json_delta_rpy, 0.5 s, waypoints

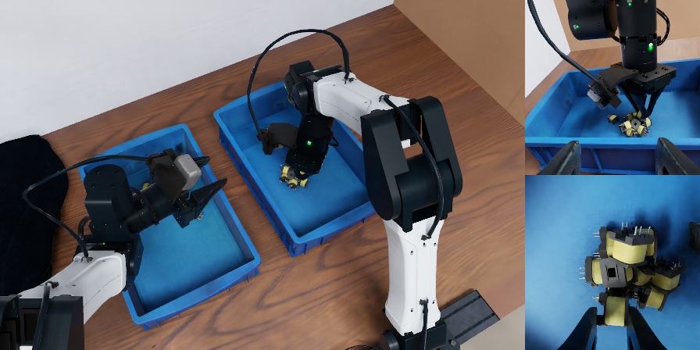R 387 -287 58, 1 11 -99, 65 -76 -7, 15. L 388 -97 191, 18 -97 -13, -97 -16 -16, 46. Camera -16 12 834, 47 -24 -85, -46 -89 0

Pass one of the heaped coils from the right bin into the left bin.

{"right": {"position": {"x": 12.4, "y": 13.6, "z": 72.9}, "rotation": {"roll": 13.8, "pitch": 4.7, "yaw": -15.9}, "grip": 0.10}, "left": {"position": {"x": 0.8, "y": -3.1, "z": -1.6}, "rotation": {"roll": 0.4, "pitch": 0.0, "yaw": 0.2}}}
